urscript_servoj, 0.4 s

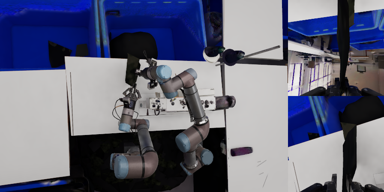R joints 119 -43 23 -82 -79 -133, 632 295 358, 8 27 -96, -26 -92 -28, 21. L joints 86 -78 138 -231 -101 2, 565 316 298, 95 -26 -15, 27 96 0, 10. Camera 455 557 1648, 3 -22 -97, -2 -97 22
servoj([2.0848, -0.7504, 0.3963, -1.4273, -1.3768, -2.3242]) # right
rq_move(195) # right
servoj([1.4982, -1.3546, 2.4005, -4.0329, -1.7635, 0.0427]) # left
rq_move(225) # left

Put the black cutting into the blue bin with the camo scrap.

servoj([2.0799, -0.7397, 0.3332, -1.3756, -1.3757, -2.3290]) # right
rq_move(125) # right
servoj([1.4982, -1.3563, 2.4014, -4.0329, -1.7634, 0.0427]) # left
rq_move(254) # left
